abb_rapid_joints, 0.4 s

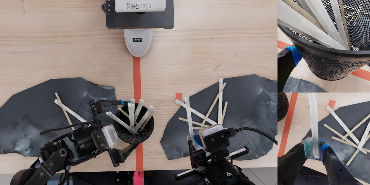R joints -30 29 -6 119 29 -2 -50, 191 -132 116, 45 28 -85, 27 -95 -16, 8. L joints -18 -36 67 68 -19 -22 -26, 237 6 84, 32 -88 -35, -94 -34 0, 85. Camera 299 -10 706, 1 0 -100, -4 -100 0
T_ROB_R: MoveAbsJ [-29.9,28.8,-6.4,118.5,29.4,-2.2,-50.3], vmax, fine, tool0;
T_ROB_R: g_MoveTo 8.2;
T_ROB_L: MoveAbsJ [-18.2,-35.7,67.0,68.1,-18.5,-21.7,-25.5], vmax, fine, tool0;
T_ROB_L: g_MoveTo 85.2;

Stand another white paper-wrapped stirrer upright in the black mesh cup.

T_ROB_R: MoveAbsJ [-37.8,26.5,-8.5,127.4,24.9,4.1,-29.5], vmax, fine, tool0;
T_ROB_R: g_MoveTo 3.9;
T_ROB_L: g_MoveTo 44.1;
